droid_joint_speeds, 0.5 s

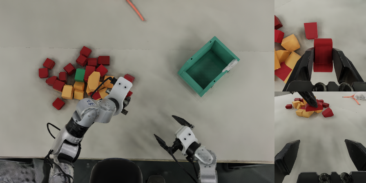R joints 3 -31 -6 -17 22 13 47, 253 -126 56, 63 71 -30, 74 -67 -4, 82. L joints -65 20 -20 7 -75 82 42, 355 14 71, 51 -30 -81, -52 -85 -1, 31. Camera 45 -40 1227, 27 1 -96, 3 -100 0

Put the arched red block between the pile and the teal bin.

[0.00, 0.00, 0.00, 0.00, 0.00, 0.00, 0.00, 0.00, 0.10, 0.02, -0.27, 0.02, 0.18, -0.28, -0.23, 1.00]
